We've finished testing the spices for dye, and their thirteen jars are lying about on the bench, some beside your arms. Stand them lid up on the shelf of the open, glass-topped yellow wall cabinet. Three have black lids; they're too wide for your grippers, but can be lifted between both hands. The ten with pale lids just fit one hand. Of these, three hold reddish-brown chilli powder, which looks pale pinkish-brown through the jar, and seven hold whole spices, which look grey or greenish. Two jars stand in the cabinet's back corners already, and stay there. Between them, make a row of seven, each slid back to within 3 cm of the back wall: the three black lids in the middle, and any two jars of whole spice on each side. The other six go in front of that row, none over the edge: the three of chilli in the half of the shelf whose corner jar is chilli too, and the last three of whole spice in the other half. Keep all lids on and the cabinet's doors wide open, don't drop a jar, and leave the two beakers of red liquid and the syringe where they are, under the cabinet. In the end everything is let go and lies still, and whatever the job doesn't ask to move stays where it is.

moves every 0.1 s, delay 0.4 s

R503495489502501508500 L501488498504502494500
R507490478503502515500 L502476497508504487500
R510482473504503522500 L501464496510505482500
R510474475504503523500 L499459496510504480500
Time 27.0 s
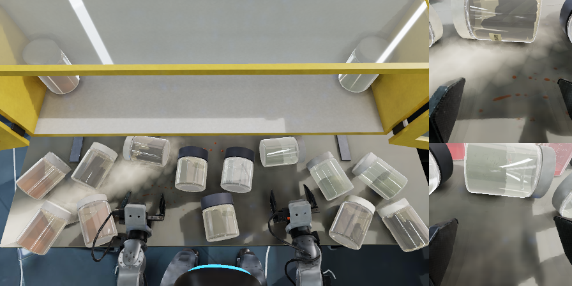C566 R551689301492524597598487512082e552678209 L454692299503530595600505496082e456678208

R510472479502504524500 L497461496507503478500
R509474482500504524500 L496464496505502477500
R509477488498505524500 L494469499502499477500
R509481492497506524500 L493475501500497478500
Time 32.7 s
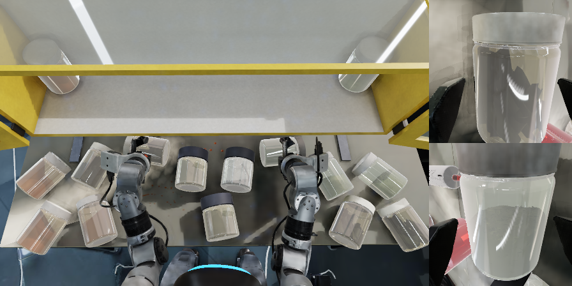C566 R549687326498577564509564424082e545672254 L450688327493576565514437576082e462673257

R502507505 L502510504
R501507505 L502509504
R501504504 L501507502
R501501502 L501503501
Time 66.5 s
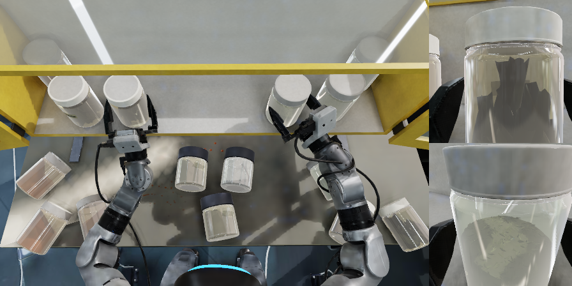C566 R541636338448492585586499552081e574646253 L452633337488453588599502515082e437662255

R505496492 L502497490
R506498493 L501498491
R507499492 L501498490
R506499492 L501498490
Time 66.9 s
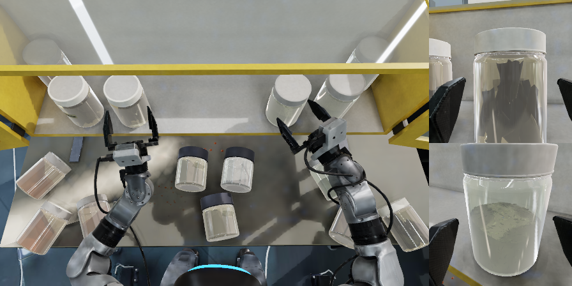C566 R545636332448493585585499552081e578646247 L453632330488453587599502514082e433662251

R506499492 L500498490
R507498493 L500498490
R506498494 L501498492
R504499497 L500499495
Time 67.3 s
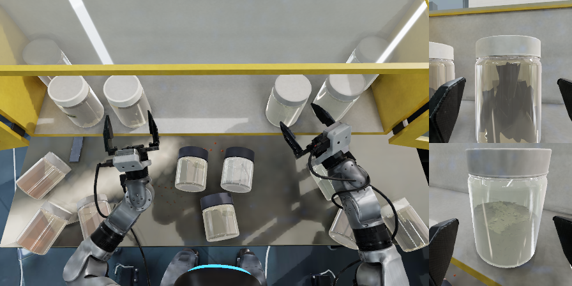C566 R546636329448493585585499552081e580645244 L454632327488453587599501514082e432661249

R502500498 L500499498
R502501499
R502501500
R503501500
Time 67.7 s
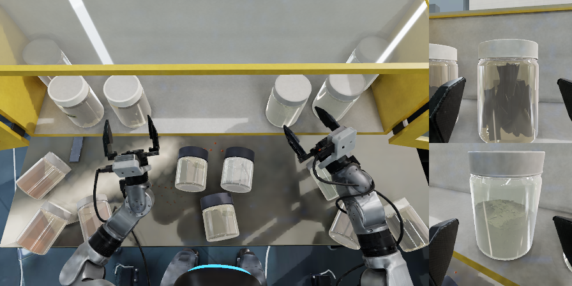C566 R548636327448492585586499552081e581644242 L454631324488453587599501514082e431661247

R503501500 L499499499
R503501500
R502501500
hold
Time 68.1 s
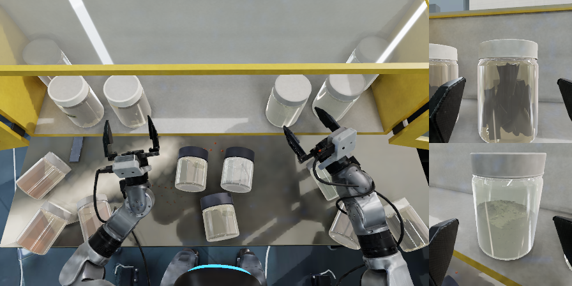C566 R548635327448492585585499552081e581644241 L454631324488453587599501514082e431661247

hold
hold
hold
R500500500500500500460 L500500500500500500460
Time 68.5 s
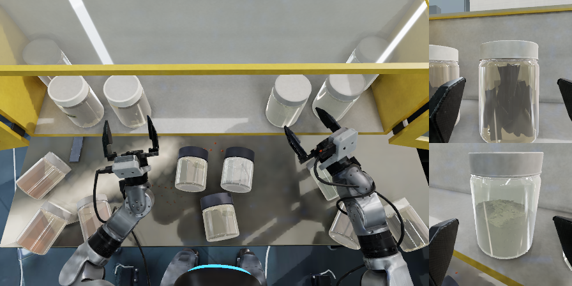C566 R548636327449492585586500552081e581645241 L454631324488453587599501515082e431661247

R500500500500500500460 L500500500500500500460
R500500500500500500468 L500500500500500500468
R500500500500500500488 L500500500500500500487
hold
hold
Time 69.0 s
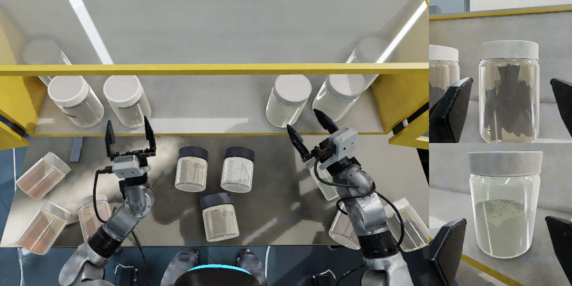C566 R548636327449492585586500551058e581645241 L454631324488453587599501515059e431661247

hold
hold
R497504497499508500500 L502509497492500498500
R493507494498517500500 L503518494484500496500
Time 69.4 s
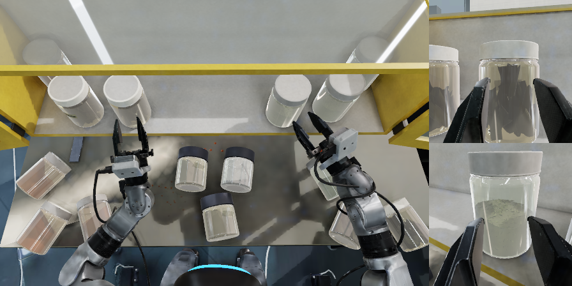C566 R548636327449492585586500551036e581645241 L454631324488453587599501515037e431661247

R487508490498521500500 L504524493478500493500
R485505489499522500500 L504525494477499493500
R485507489499523500500 L501521506478499493500
R484511488498523500500 L497517518479500494500
R484511496496522500500 L494511528484500495500
R486509504495522499500 L491509532487499497500
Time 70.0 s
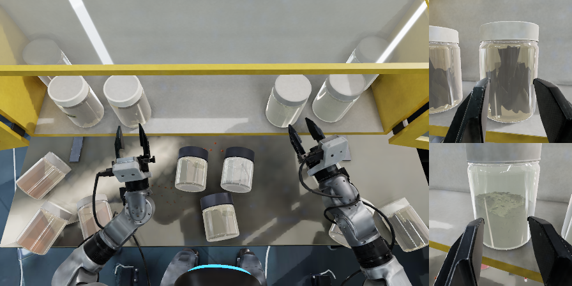C566 R547638325466494594594502534036e581646239 L454636322486469594599500515037e429659246

R492510517494516498500 L491507533490499497500
R499510525494510497500 L491507534490499498500
R505508532495507498500 L491508533490500498500
R503505533496505499500 L492506533491500497500
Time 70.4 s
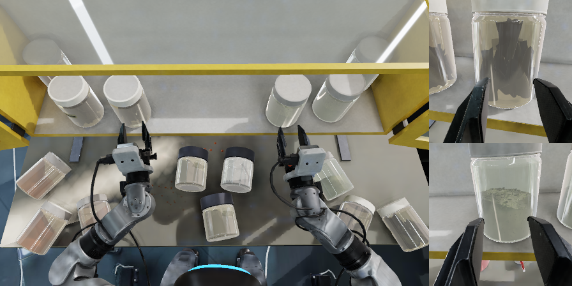C566 R542639323494495600600506506036e578650244 L454640327484489598599498516037e429655250

R502505533496504499500 L493506531491500497500
R502504533496504498500 L494506529492500497500
R501504532496504498500 L494506525493500498500
R500504531496504498500 L495505522494500498500
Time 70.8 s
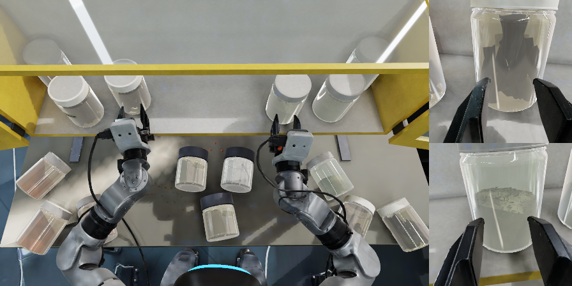C566 R542640332507501600600506493036e571652254 L452640339484499599599498516037e432653257

R501503526497503498500 L496504515495500499500
R499503523498502498500 L499502509
R498501516499501497500 L503500494
R498500511 L506499483
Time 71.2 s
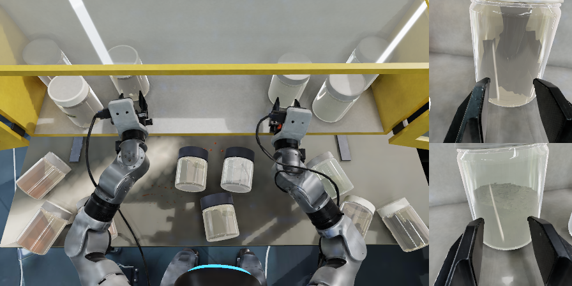C566 R544641345513506599599507487036e565650261 L450642349484508598599496516037e436650263

R494498497 L504495470502502499500e487509481
R492497486 L499492464503504498500e482509473
R490495486 L499488475504503498500
R494494482 L493489476505504498500
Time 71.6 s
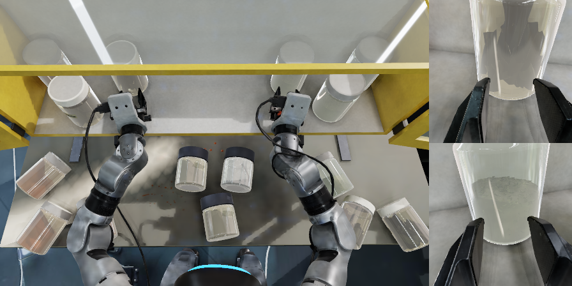C566 R546643350516510598598507483036e561648265 L449643349483511598599498517037e436649263

R498493478501497499500 L487493474505505498500
R499493475501496499500 L483493471506506498500
R505494473502494499500 L484487476508507497500
R514495471502493498500 L481489479508507497500
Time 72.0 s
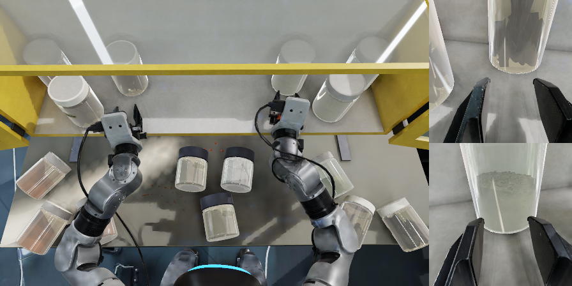C566 R545643347516509598598506483036e564649262 L448643338486510599599497514037e429652253

R521494469503492498500 L476488480508506498500
R506492480503492500500 L484485488507503498500
R511491485503493500500 L481484492507503499500
R519494486502492499500 L476489493505504500500
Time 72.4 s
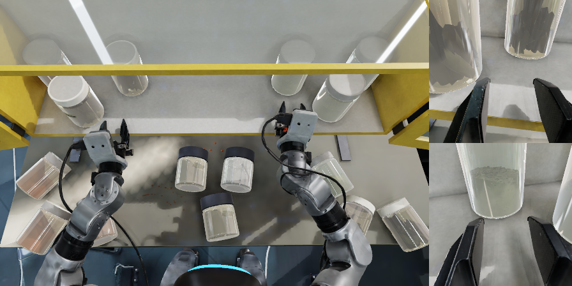C566 R549643339514510599599504486036e569650257 L441646329491508599600496509037e424651243

R531498482501492498500 L466495491504503501500
R519492488503494500500e511496477 L475491494504502501500
R520489496503494500500e506497485 L477490503503502501500
R527491501503493499500 L476494510501503501500
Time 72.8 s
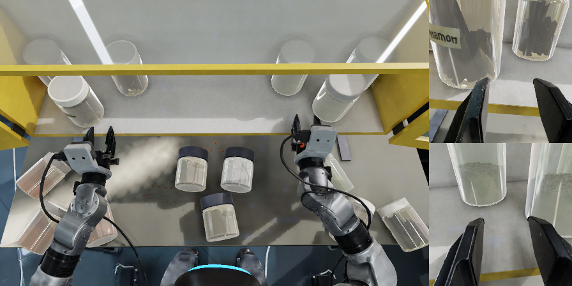C566 R556643331507510599600503493036e577648247 L434644325497503600600494503037e422650234

R528495501502496497500 L478498510
R516496512 L487502516498500500500
R505495522502498499500 L496501524497500500500
R502502530 L498503531496500500500
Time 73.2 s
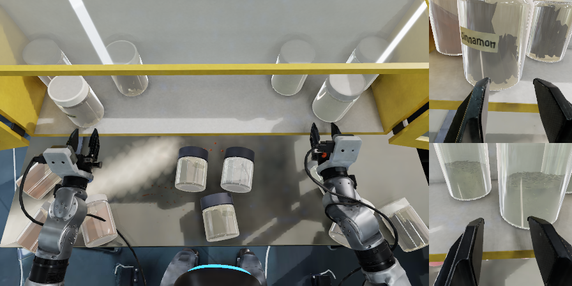C566 R565643326499509600600503501036e582646238 L426642324502500600600495498037e421649231

R500511532497499499500 L497510531494499501500
R498513532496500499500 L496512531493499501500
R497513529496500498500 L496514528493500500500
R498512521496500497500 L496514520494499500500
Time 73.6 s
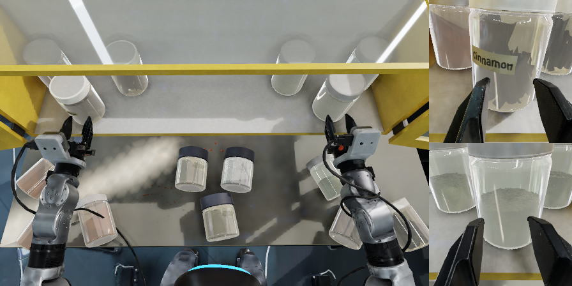C566 R570639331496505600600503504036e581645240 L424640331504499600600495496037e422648238

R497510517497499497500 L497511516495499500500
R497507515 L498506514496500500500
R495506515 L499505514497500500500
R496503511 L498504510
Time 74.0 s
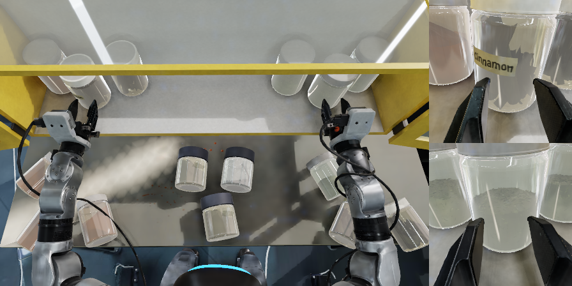C566 R570640343495506600600504505036e576646250 L425641343505503600600496495037e425647250

R495503510 L499504509
R494501509 L500501508
R494501510 L500500509499500500500
R493501510 L501500509
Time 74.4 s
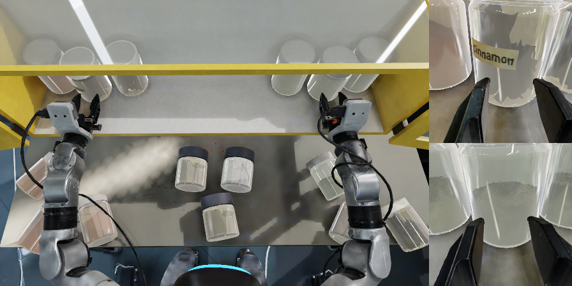C566 R570642347495508600600503505036e574645254 L425642347505506600600497496037e428646254

R494501509 L500500508498501500500
R494500505 L501500505
R493500503 L501500503
R493500501 L502500502
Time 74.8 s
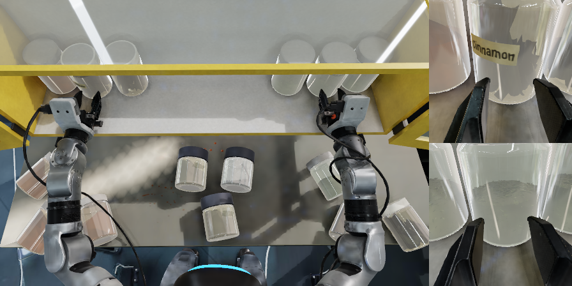C566 R570642350495508600600503505036e572645257 L425643349504507600600497496037e429646257

R493499501 L502499501
R493499501 L502499501
R493499501 L502498501
R494498501 L502498501
